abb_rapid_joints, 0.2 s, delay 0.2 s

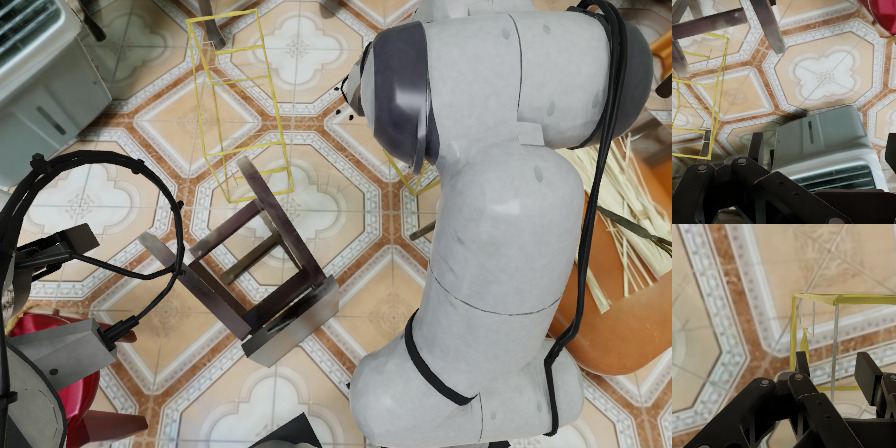R joints -25 29 -6 -124 7 163 144, 507 -470 215, 14 -9 -99, -5 -100 8, 39. L joints 1 -64 7 -160 5 126 5, 353 190 607, 51 0 -86, 4 100 2, 88. Camera 66 -17 1058, 32 -19 -93, -52 -86 0
T_ROB_R: MoveAbsJ [-25.0,29.4,-6.4,-124.2,7.2,163.3,144.1], vmax, fine, tool0;
T_ROB_R: g_MoveTo 39.4;
T_ROB_L: MoveAbsJ [0.6,-63.8,7.3,-159.5,5.0,126.5,5.2], vmax, fine, tool0;
T_ROB_L: g_MoveTo 87.8;

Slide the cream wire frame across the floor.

T_ROB_R: MoveAbsJ [-24.3,29.4,-6.9,-124.2,6.9,162.7,144.7], vmax, fine, tool0;
T_ROB_R: g_MoveTo 0.0;
T_ROB_L: g_MoveTo 88.4;
